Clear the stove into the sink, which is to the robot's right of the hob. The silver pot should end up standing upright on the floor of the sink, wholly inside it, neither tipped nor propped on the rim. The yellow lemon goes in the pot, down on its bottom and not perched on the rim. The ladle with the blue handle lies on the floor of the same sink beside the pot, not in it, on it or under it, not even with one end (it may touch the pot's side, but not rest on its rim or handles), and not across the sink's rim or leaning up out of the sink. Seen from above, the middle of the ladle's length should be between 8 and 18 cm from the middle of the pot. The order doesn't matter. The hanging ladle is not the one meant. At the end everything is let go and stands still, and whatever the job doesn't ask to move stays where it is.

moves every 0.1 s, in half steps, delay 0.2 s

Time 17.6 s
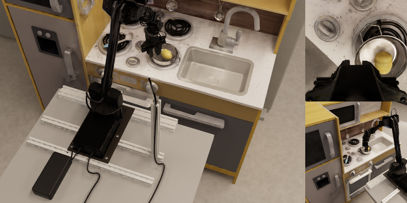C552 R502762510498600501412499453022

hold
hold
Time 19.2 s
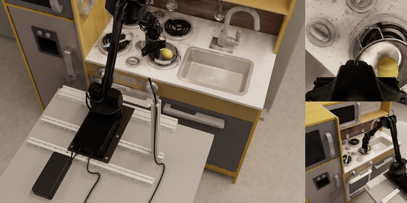C552 R503768511500600504412502453008

R500452497
R500424497
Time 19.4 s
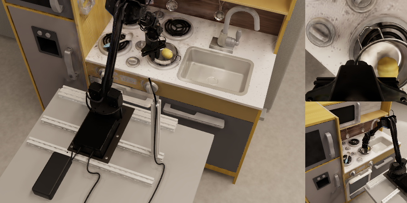C552 R503768511500600504412502452008

R502440504
R506464509507502497493
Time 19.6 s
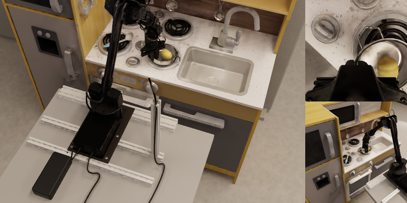C552 R502766509498600500412498452008

R504486505
R502490504
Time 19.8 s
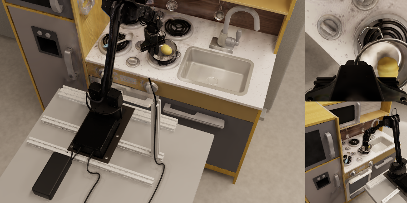C552 R502761509498600501412499452008

R502490504
R502492501
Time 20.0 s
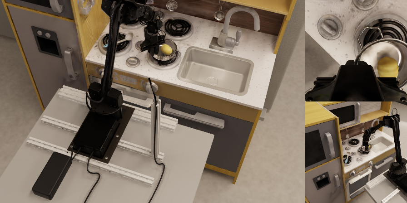C552 R502761509498600501412499452008

R500494500
R500494503
R500496503
hold
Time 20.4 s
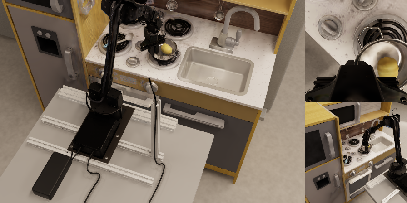C552 R502760509498600501412499452008

hold
hold
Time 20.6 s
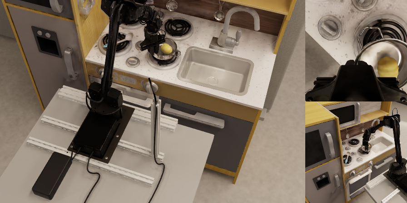C552 R502760509498600501412499452008

R531506495500506500493
R559512490500512500493
R557514492500512500493
R569518485500520500493
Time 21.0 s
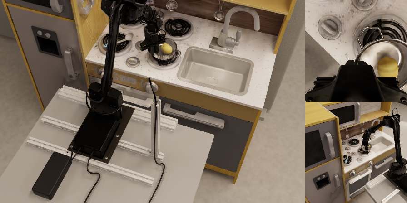C552 R503760509498600502412500452008

R574524482497522500493
R583526483499524502493
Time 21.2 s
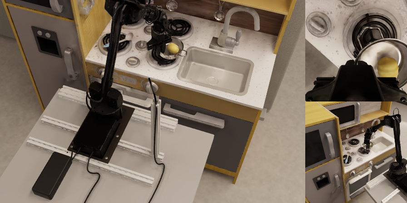C552 R509760509499600503410501457008

R562520485499518502493
R562522482497522500493
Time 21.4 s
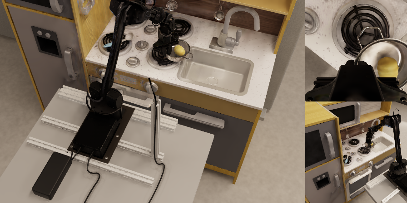C552 R516761509499600503407501463008

R569526485497524500493
R578530484499528502493
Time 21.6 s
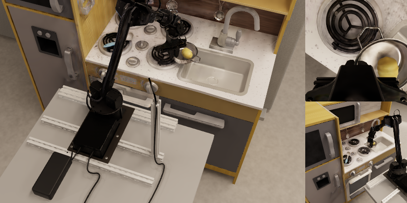C552 R521763508499600503405500468008

R560526481499522502493
R559528478497522500493
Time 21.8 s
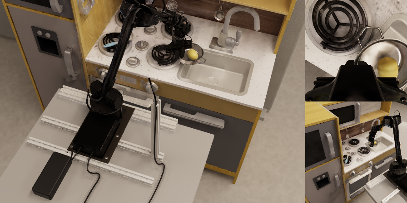C552 R527764508500600503403500474008

R567530481499526502493
R576536483499528502493
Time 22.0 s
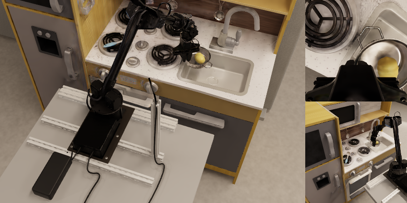C552 R533766506500600503402500481008

R557530482497522500493
R556534481497520500493
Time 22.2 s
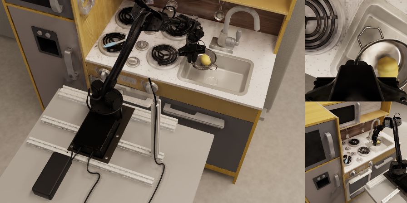C552 R539768506500600504401500488008

R562538482499522502493
R572544482499524502493
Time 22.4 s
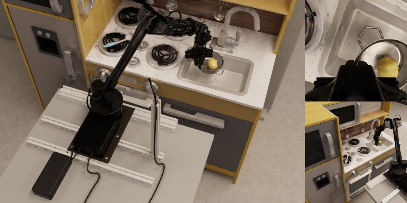C552 R545770505500600503400500496008

R552538478498520503493
R542548478499518502493
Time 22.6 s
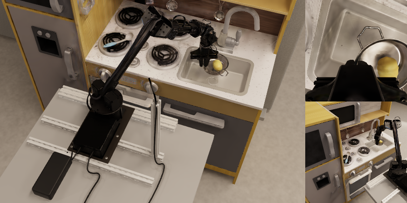C552 R551772505501600504400500502008

R539550483497516500493
R535548488497514500493
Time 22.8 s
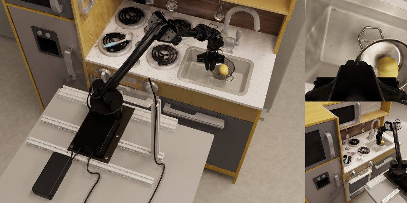C552 R556775504500600503400500508008

R521548488499510502493
R511546488499508502493
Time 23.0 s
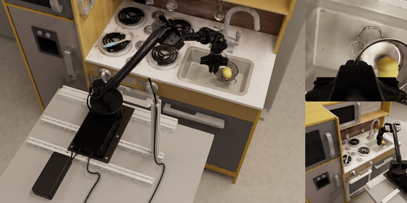C552 R559779504501600503401500513008

R505540489499506502493
R506532492
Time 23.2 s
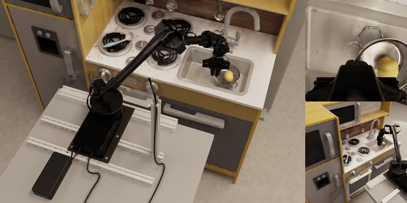C552 R561783503500600503401500516008

R505526493
R505524493
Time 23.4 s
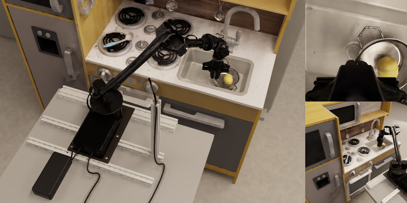C552 R561785502499600502401499517008

R505524496
R505524496
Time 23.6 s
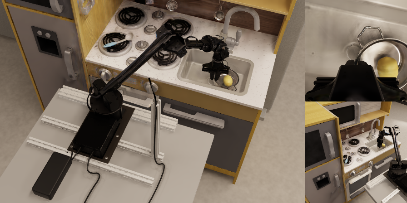C552 R561787502499600502401498517008

R503524495
R505516496
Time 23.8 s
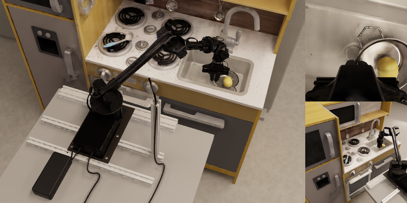C552 R561789502499600502401498517008

R503512495
R502510494
